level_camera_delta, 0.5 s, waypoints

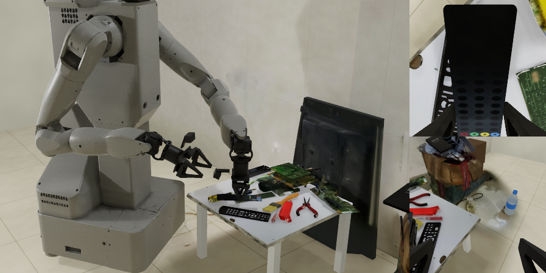R -2 671 1503, 89 34 -32, -34 1 -94, 89. L 136 843 1651, 0 100 1, 6 -1 100, 48. Camera 910, 0 34 94, 100 0 0

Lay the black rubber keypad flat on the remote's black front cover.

L513523469499527501486
